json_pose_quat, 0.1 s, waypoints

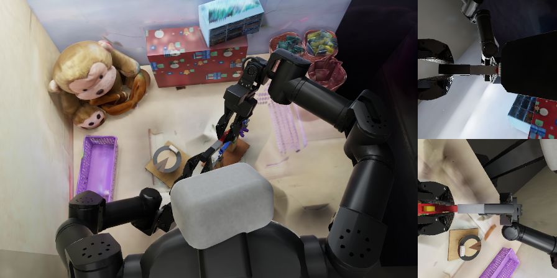R 391 -51 238, -50 43 -75, 66 75 0, 12. L 319 12 288, 59 -52 61, 66 75 1, 20. Camera 6 15 1266, 35 -2 -93, -10 -99 -2
{"right": {"position": [0.391, -0.051, 0.238], "rotation": [0.330, -0.330, -0.876, -0.123], "gripper": 0.012}, "left": {"position": [0.319, 0.012, 0.288], "rotation": [0.842, 0.158, 0.410, -0.314], "gripper": 0.020}}

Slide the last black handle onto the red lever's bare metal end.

{"right": {"position": [0.391, -0.051, 0.239], "rotation": [0.333, -0.327, -0.876, -0.123], "gripper": 0.000}, "left": {"position": [0.316, 0.016, 0.290], "rotation": [0.841, 0.158, 0.411, -0.314], "gripper": 0.000}}
